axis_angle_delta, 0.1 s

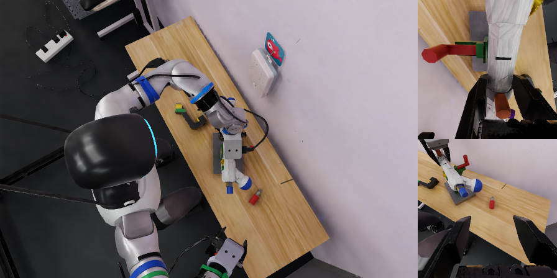R 203 -213 211, 63 54 -56, 65 -76 0, 60. L 286 71 143, -3 -2 -100, -96 27 2, 32. Camera 148 -161 1067, 8 26 -96, 95 -30 0

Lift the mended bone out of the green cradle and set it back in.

right position: 0.0 0.0 0.0
left position: 0.2 0.4 -0.2; rotation: 0.80 -0.57 0.20 1.2; gripper: 0.0
